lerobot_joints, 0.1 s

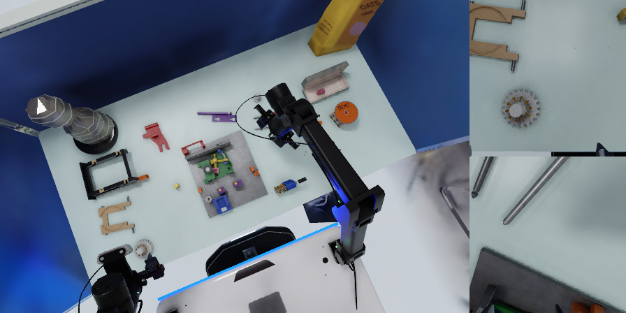R joints 8 123 111 -70 -12 74, 439 -209 103, 10 22 -97, -91 -38 -18, 37. L joints -9 56 61 -66 -4 -9, 230 272 194, 47 -1 -88, -2 -100 0, 79. Camera 284 -35 968, 14 -6 -99, -37 -93 0
{"right_j1.pos": 7.9, "right_j2.pos": 122.5, "right_j3.pos": 110.8, "right_j4.pos": -70.5, "right_j5.pos": -12.3, "right_j6.pos": 74.4, "right_grip.pos": 42, "left_j1.pos": -9.4, "left_j2.pos": 56.1, "left_j3.pos": 60.7, "left_j4.pos": -65.6, "left_j5.pos": -4.3, "left_j6.pos": -8.8, "left_grip.pos": 90}

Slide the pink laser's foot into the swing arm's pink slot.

{"right_j1.pos": 5.1, "right_j2.pos": 123.5, "right_j3.pos": 111.8, "right_j4.pos": -71.3, "right_j5.pos": -8.5, "right_j6.pos": 64.0, "right_grip.pos": 43, "left_j1.pos": -9.4, "left_j2.pos": 56.1, "left_j3.pos": 60.7, "left_j4.pos": -65.6, "left_j5.pos": -4.3, "left_j6.pos": -8.8, "left_grip.pos": 90}
